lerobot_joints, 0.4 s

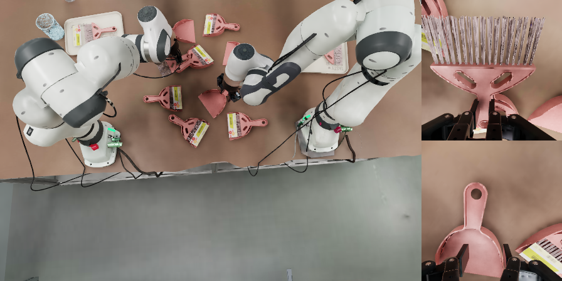R joints 58 6 13 -150 7 162 116, 139 -89 71, -3 12 -99, -78 -63 -5, 51. L joints -126 27 72 -139 -57 149 -124, 333 123 107, 10 -18 -98, 92 40 2, 17. Camera -315 8 1161, 22 -1 -98, -7 -100 -1
{"right_j1.pos": 57.9, "right_j2.pos": 6.4, "right_j3.pos": 13.2, "right_j4.pos": -150.4, "right_j5.pos": 6.7, "right_j6.pos": 162.5, "right_j7.pos": 116.2, "right_grip.pos": 57, "left_j1.pos": -126.4, "left_j2.pos": 26.9, "left_j3.pos": 71.7, "left_j4.pos": -139.0, "left_j5.pos": -56.7, "left_j6.pos": 148.7, "left_j7.pos": -123.5, "left_grip.pos": 20}

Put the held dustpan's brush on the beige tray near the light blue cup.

{"right_j1.pos": 66.1, "right_j2.pos": 9.9, "right_j3.pos": 13.2, "right_j4.pos": -145.4, "right_j5.pos": -5.9, "right_j6.pos": 162.2, "right_j7.pos": 129.5, "right_grip.pos": 57, "left_j1.pos": -118.5, "left_j2.pos": 23.2, "left_j3.pos": 73.6, "left_j4.pos": -140.6, "left_j5.pos": -54.7, "left_j6.pos": 147.0, "left_j7.pos": -111.5, "left_grip.pos": 0}
